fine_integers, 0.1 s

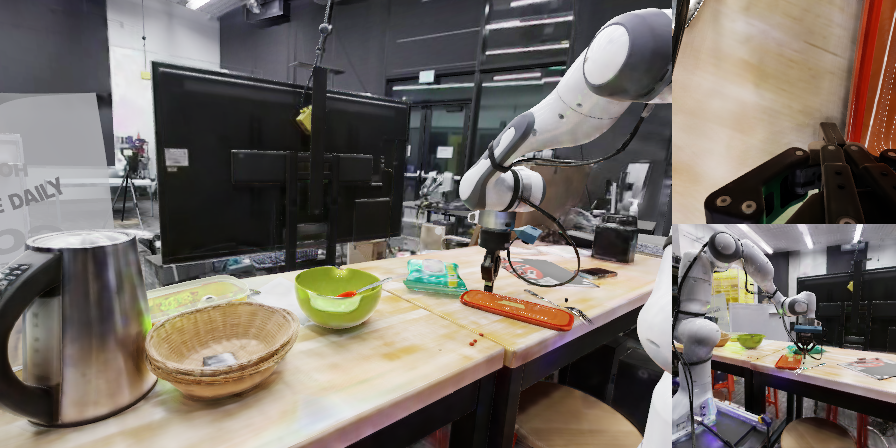R 449 -289 13, -2 2 -100, -32 95 2, 0. Camera -31 583 331, 79 -59 -17, -59 -81 4
44892,-28918,1309,4995,-30869,-351,0

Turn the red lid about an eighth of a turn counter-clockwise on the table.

43668,-25550,1396,7253,-30485,62,0
